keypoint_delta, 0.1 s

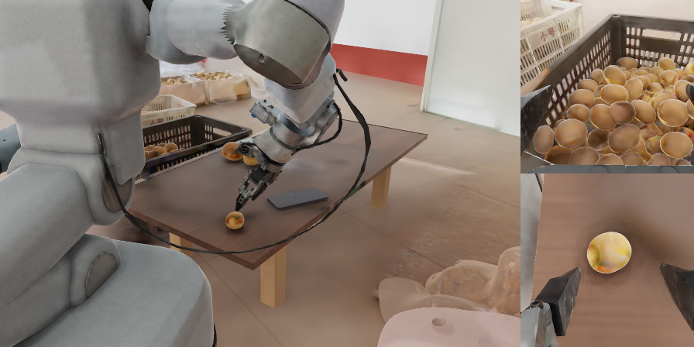R -33 445 886, -42 87 27, 54 0 84, 65. L -451 402 1413, 34 28 90, 93 3 -36, 101. Camera 514, 0 39 92, 100 0 0

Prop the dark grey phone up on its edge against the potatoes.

R499502494501499502494500496
